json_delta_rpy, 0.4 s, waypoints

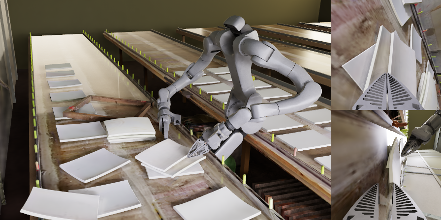R 387 -9 37, 29 91 -31, 9 29 95, 37. L 357 251 60, 67 -31 -67, 48 -51 72, 0. Camera 998 1694 875, -32 -88 -34, -94 34 0

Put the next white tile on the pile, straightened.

{"right": {"position": {"x": -6.3, "y": 12.6, "z": -2.4}, "rotation": {"roll": -5.6, "pitch": 1.8, "yaw": 2.0}, "grip": 0.32}, "left": {"position": {"x": -0.1, "y": 0.1, "z": -0.2}, "rotation": {"roll": -0.1, "pitch": 0.0, "yaw": 0.1}}}
